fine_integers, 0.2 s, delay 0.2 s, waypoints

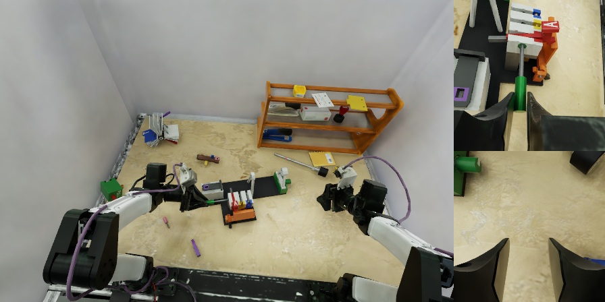R 323 -299 64, 75 32 -58, 34 -94 -7, 46. L 247 144 102, 18 -95 -26, -95 -23 21, 14. Camera -83 53 819, 62 4 -79, 8 -100 2
32289,-29875,6437,-25834,-4049,-12987,4577,24710,14434,10233,16458,-10869,10525,1368

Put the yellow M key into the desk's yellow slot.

37706,-33881,7760,-24918,-5162,-13952,4694,24553,14257,10506,16209,-10788,10589,0
